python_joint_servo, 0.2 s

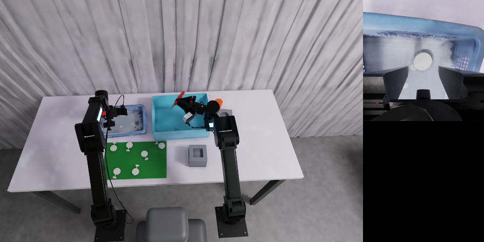R joints 4 151 92 78 -66 -75, 545 -42 205, 30 94 13, 8 12 -99, 26. L joints 9 152 127 -51 -2 89, 550 346 39, 23 4 -97, 96 17 24, 51. Camera -165 -30 1096, 55 -3 -83, -3 -100 1
right.servo_j([0.071, 2.641, 1.604, 1.357, -1.148, -1.302])
right.gripper.move(0.026)
left.servo_j([0.153, 2.658, 2.215, -0.898, -0.030, 1.559])
left.gripper.move(0.051)

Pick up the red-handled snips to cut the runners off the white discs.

right.gripper.move(0.025)
left.servo_j([0.150, 2.577, 2.221, -0.984, -0.030, 1.407])
left.gripper.move(0.052)
